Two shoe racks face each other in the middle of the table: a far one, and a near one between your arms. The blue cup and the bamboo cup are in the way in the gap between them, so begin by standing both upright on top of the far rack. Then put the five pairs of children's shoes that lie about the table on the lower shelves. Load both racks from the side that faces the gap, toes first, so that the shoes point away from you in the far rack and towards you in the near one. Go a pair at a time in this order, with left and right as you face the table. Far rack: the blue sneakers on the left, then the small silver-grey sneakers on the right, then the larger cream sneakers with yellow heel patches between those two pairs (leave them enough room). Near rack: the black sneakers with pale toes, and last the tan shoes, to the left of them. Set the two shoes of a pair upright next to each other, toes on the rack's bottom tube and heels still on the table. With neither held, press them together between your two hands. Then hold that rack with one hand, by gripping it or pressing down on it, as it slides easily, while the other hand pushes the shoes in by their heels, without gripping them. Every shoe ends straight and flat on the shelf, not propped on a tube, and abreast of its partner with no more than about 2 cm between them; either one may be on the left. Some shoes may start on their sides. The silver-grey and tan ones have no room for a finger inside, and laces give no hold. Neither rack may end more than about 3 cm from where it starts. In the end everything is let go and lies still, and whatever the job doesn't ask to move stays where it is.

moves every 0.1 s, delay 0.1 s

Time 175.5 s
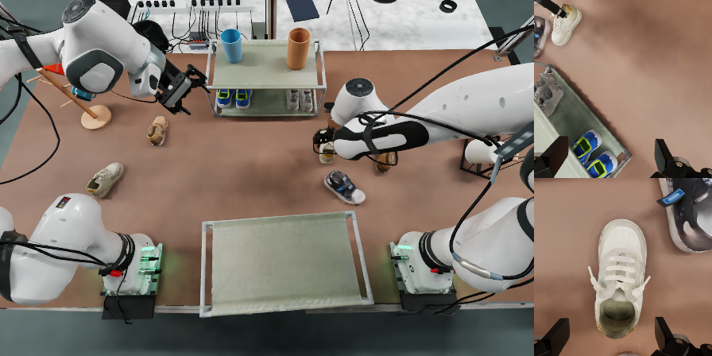C570 R559713364501600507600499501088e612570290 L441658372537592510431535436089e322587290

R519490486505502500500 L419497461487467499500
R515491491503501499500 L420496461488466497500
R512490493 L420495461488466496500e460541420
R511490492 L421496461489465495500e466546418
R511491491 L423497461490465495500
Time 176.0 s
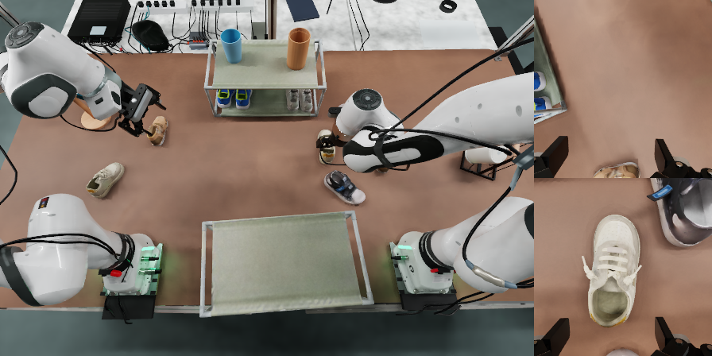C570 R561713361500599512600500501088e616568286 L407663358525596510464519409089e312590260

R510491491 L424500463492464495500
R507490493 L423502465493464496500
R503491496 L422506467494463498500
R501494498 L421509468495462499500e514545421
L420514471496461500500e521544427
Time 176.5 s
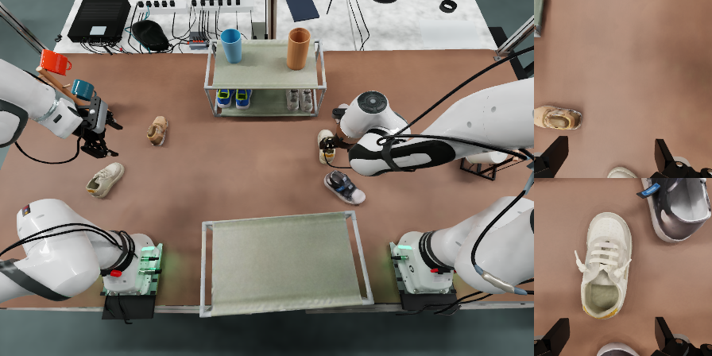C570 R564710359500599514600500500088e618566283 L372670342521598507513504401089e313603227

R500502501 L420517473497461500500
R499503502 L422524476498461499500
R499503503 L423530477499461499500
R499503503 L426539479499460500500e522540460
R499503503 L429545482499460500500e516540469
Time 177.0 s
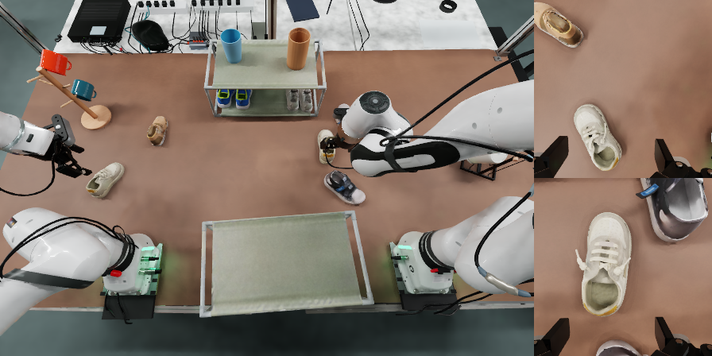C570 R564710358500599514600500500088e619566282 L344681330513599508555500417089e324611206

R499503503 L443550489501463499500
R499503503 L455554495502466498500
R499503502 L470550501502473499500e493526494
R499503503 L479546503502479500500e489521500
R498502503 L487535506501485500500
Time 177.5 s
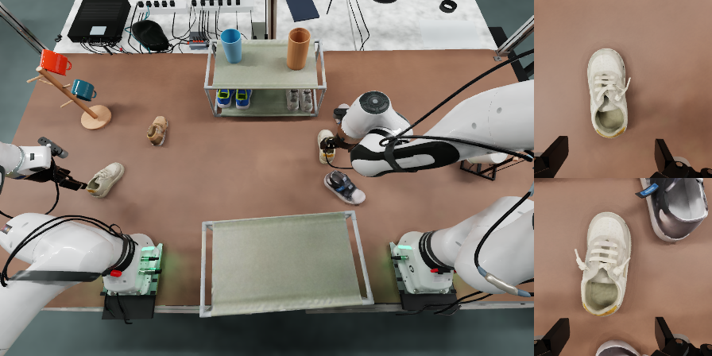C570 R564710358500599514600500500088e619566283 L325702323507599510585499447089e329619198

R498501503 L492525509502489500500
R498501502 L493514510502493500500
L493507510501496501500e488508506
L493503509
L493501509
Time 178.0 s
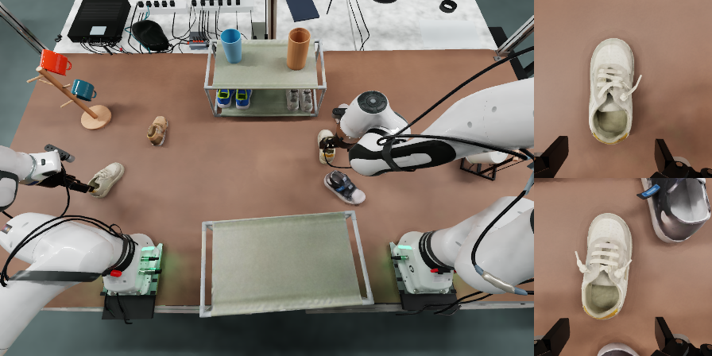C570 R564711359501599514600499500088e618566284 L324710323507599512590499456089e328622197

L493501508
L493501508
L494501507
L494500506
L495499504
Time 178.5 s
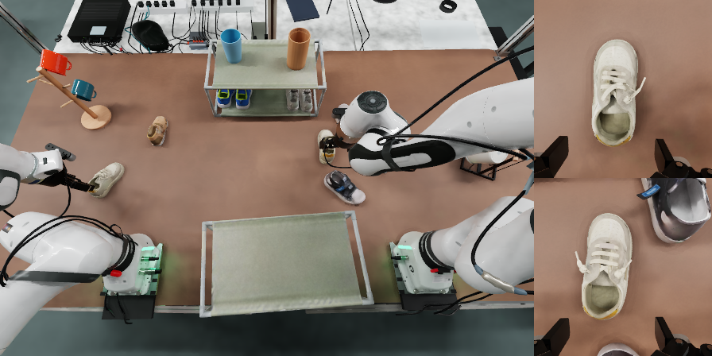C570 R564711359501599514600499500088e618567284 L323710324505599512590501457089e327623198

L496499502
hold
hold
L501500498
L501500498
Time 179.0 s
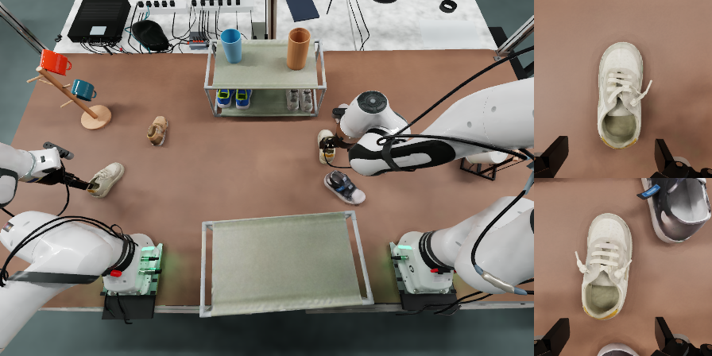C570 R564711359501599514600499500088e618567284 L322710326506599513591500458089e325624199

hold
hold
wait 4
R498502501500502501500 L501506499
R494505503500503501500 L502512500
R490512506500505501500 L504527502
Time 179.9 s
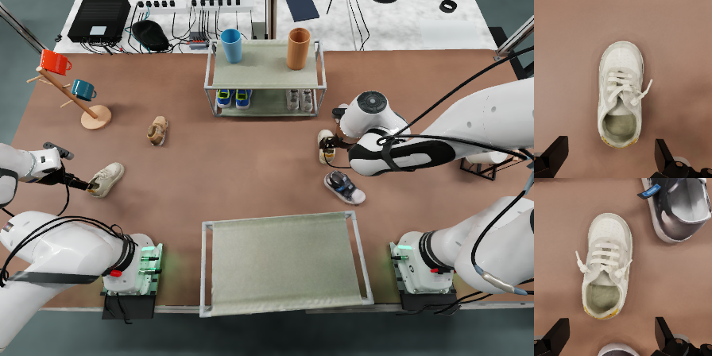C570 R564711359501599514600499500088e618567284 L321711325505599512591501457089e325624199

R486518508500506500500 L506540506
R487532511500505500500 L508543509
R489543512 L508540509
R493547513 L503530508
R495546512 L498523507
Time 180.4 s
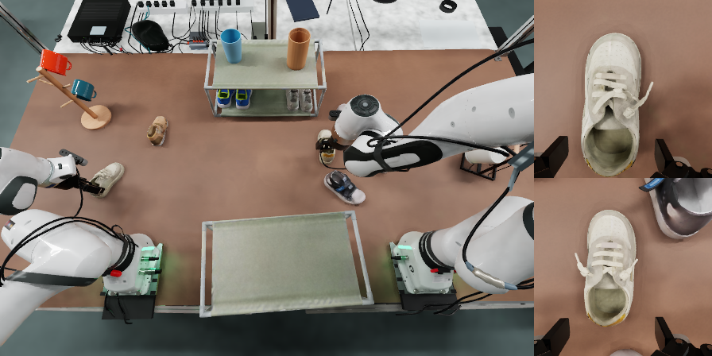C570 R561717360501599514600499495088e613569288 L324724326506599513590500457089e321628201

R496537512 L495514505e488482517
R497528512 L494508503e492478514
R498517511 L494504501
R498510510 L493503498
R499505509 L494504496498499502460
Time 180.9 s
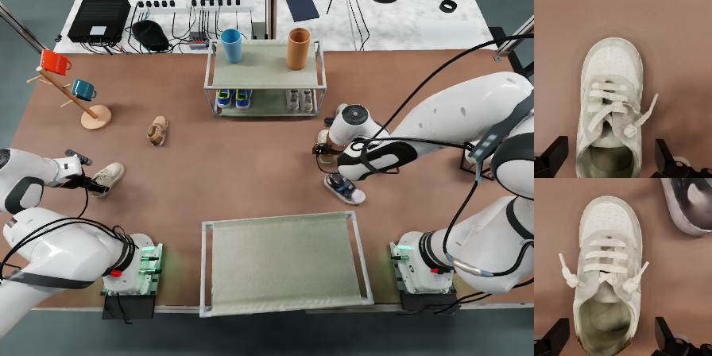C570 R561728361502599513600498495088e606574295 L325728329508599514590499457089e318630204

R499504508 L494504496498499502460
R500504507 L494504495497499502460
R500504507 L494505493497500502460
R501504506 L495504493497500501460
R501504504 L495504493497500501460
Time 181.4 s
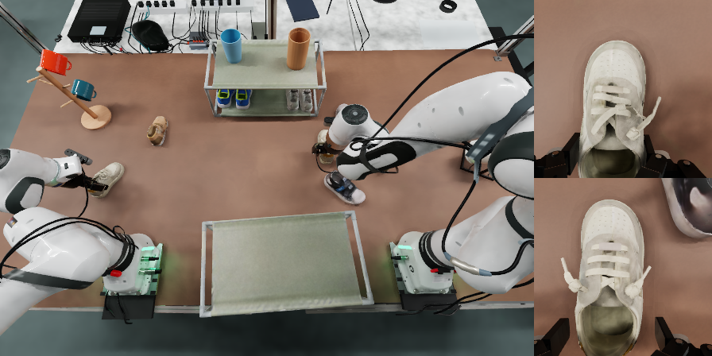C570 R560728362502599514600499494088e605575296 L324727330507599516590501457064e317627205

R500503503 L495504493497500501460
R500502501 L495504493496500500490
L495504493496500500490
L495504493496500500490
L495504493497500500490
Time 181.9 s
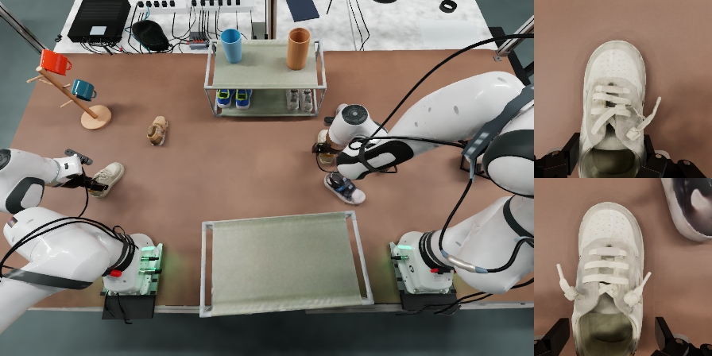C570 R560729363501599514600499494088e605575297 L324727330506599516590501457064e317625205

R500499499499500500460 L495504493497500500490
R500499499499500500460 L495504493497500500490
R500499499500499500460 L495504493497500500490
R500499499500499500460 L495504493497500500490
R500499499500499500460 L495504493497500500490
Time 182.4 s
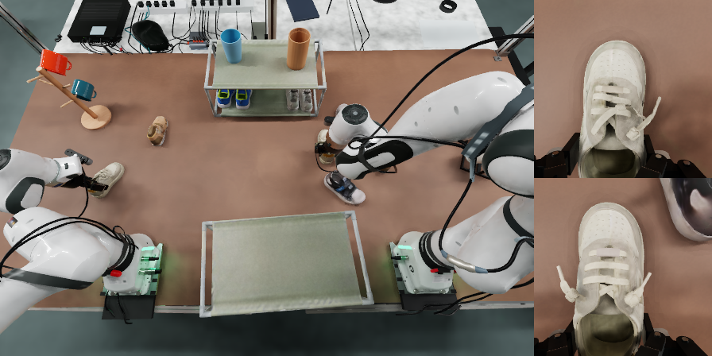C570 R560729363501599514600500493062e605575297 L324727330506599516590501457064e317625205

R500499499500499500460 L495504493497500500490
R500499499500499500460 L495504493497500500490
L495504493497500500490
L495504493497500500490
L495504493497500500490
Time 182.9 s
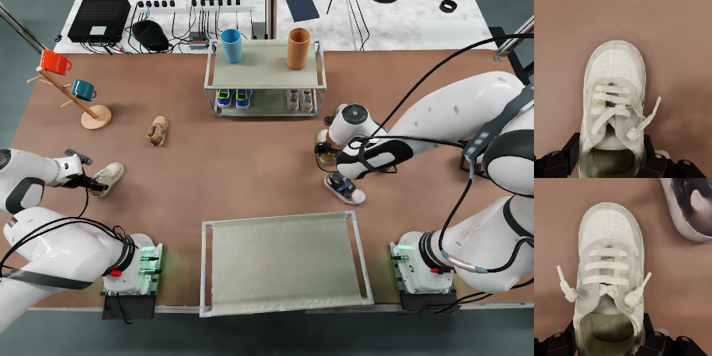C570 R560729363501599514600500493062e605575297 L324727330506599516590501457064e317625205

L495504493497500500490
L494500493497500500490
L494496494497500500490
R500495498 L492485496497500500490
R500492498 L491475498497500500490e505480503
R500480498 L490465502497500500490e505478504
R500469498 L489461503496501501490
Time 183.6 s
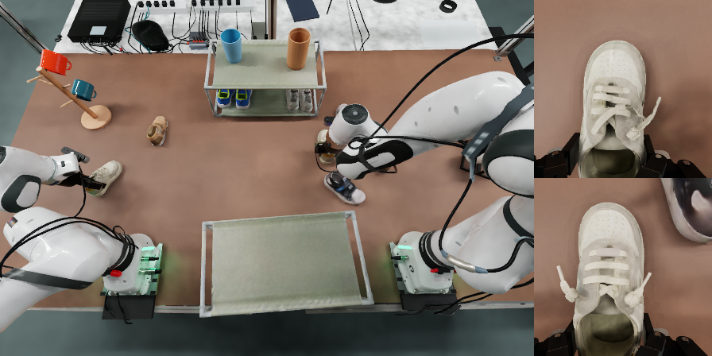C570 R560729363501599514600500494062e605575296 L323724331506599516591501458064e317624206

R501459498 L490468500496501500490
R501453498 L492476499497502500490
R501458497 L495486496497502499490
R502467495 L498492494497502498490
R503480494 L499495493497502497490
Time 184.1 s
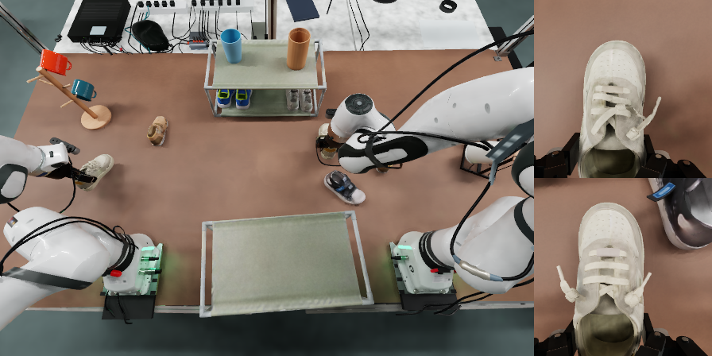C570 R560718365501599514600500494062e610571291 L320715333504599515591503459064e318618207

R503489493 L499495494498502497490
R503495493 L498495494498502498490
R503496494 L498495494498502498490
R503495495 L498496495
R502495495 L498497497
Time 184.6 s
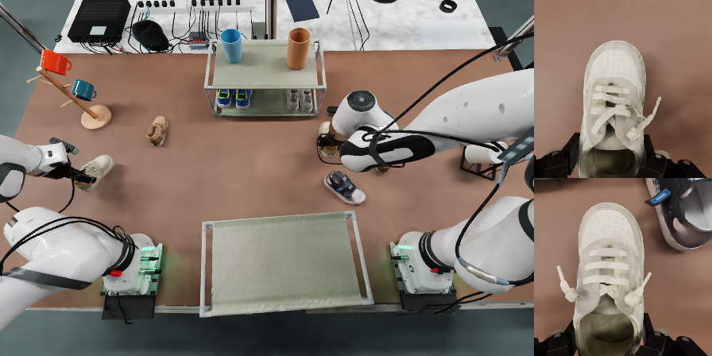C570 R560715364501599514600500494062e612570289 L320714332505599513591501458064e318618208

R502495495 L499498498
R502495496 L500499498
R502496497
R501497499
hold
